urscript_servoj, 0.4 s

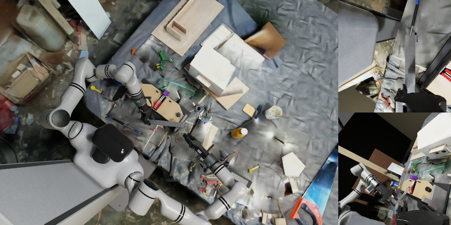R joints 9 61 -96 -67 -34 -92 143, 292 -226 241, 18 93 -31, 42 -36 -83, 34. L joints -65 -92 103 88 83 95 -4, 240 -25 186, -26 -51 -82, 84 29 -45, 27. Camera 179 -200 1321, 14 11 -98, 63 -78 0
servoj([0.1588, 1.0720, -1.6830, -1.1607, -0.5873, -1.6027, 2.5042]) # right
rq_move(120) # right
servoj([-1.1371, -1.5979, 1.7981, 1.5296, 1.4565, 1.6640, -0.0757]) # left
rq_move(148) # left

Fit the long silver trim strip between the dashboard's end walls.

servoj([0.1586, 1.0137, -1.6332, -1.1921, -0.6550, -1.5915, 2.5406]) # right
servoj([-1.2535, -1.6182, 1.9272, 1.5411, 1.5675, 1.7133, 0.0229]) # left
rq_move(255) # left
